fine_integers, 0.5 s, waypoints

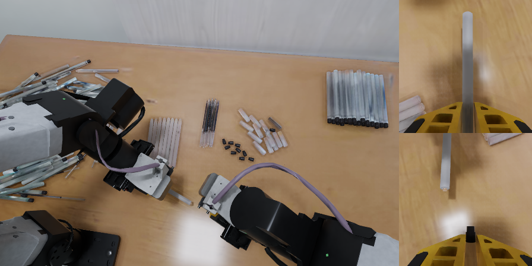R 118 15 40, 26 64 -72, 92 -39 -1, 7. L 148 154 42, -19 -45 -87, -93 36 2, 8. Camera 56 6 554, 38 13 -91, 14 -99 -8
11833,1496,4012,-21546,-14254,-8548,726,14773,15358,4220,15206,-22150,3723,806

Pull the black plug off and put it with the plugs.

17993,-3461,3171,-21323,-14571,-8508,0,14842,15273,4541,16492,-24040,2098,0
